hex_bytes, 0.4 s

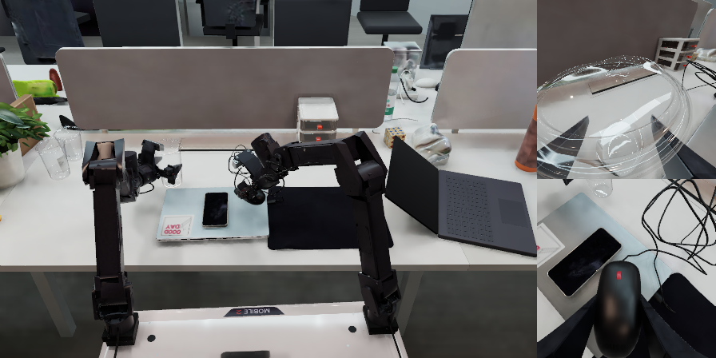R -51 806 1022, -42 80 42, 69 -2 73, 56. L -326 817 1190, 49 18 85, 87 -1 -50, 85. Camera 900, 0 60 80, 100 0 0

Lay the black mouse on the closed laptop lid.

7B593B93A45E803C7B80C8077FE800801801801004
